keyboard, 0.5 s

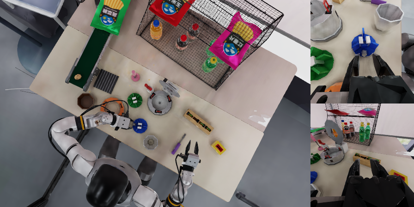R 175 1115 -77, 24 31 92, 97 -1 -25, 23. L -122 1240 8, 72 67 -18, -23 -1 -97, 29. Camera 1268, 0 100 9, 100 0 0

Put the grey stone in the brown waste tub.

L> d9 f8 s2 x1
